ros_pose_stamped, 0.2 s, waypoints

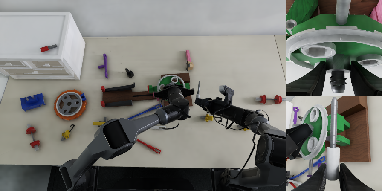R 310 -194 113, 50 66 -56, 4 -66 -75, 15. L 380 -78 108, 70 6 -71, -9 100 -1, 30. Camera -11 4 989, 37 5 -93, 2 -100 -4
right_pose: {position: {x: 0.3101, y: -0.1937, z: 0.1134}, orientation: {x: -0.879, y: 0.086, z: -0.243, w: 0.400}}
right_gripper: {position: 0.0154}
left_pose: {position: {x: 0.3802, y: -0.0780, z: 0.1077}, orientation: {x: -0.044, y: 0.923, z: 0.013, w: 0.382}}
left_gripper: {position: 0.0299}

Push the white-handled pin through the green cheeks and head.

right_gripper: {position: 0.0000}
left_pose: {position: {x: 0.3792, y: -0.0771, z: 0.1042}, orientation: {x: -0.044, y: 0.925, z: 0.013, w: 0.378}}
left_gripper: {position: 0.0000}
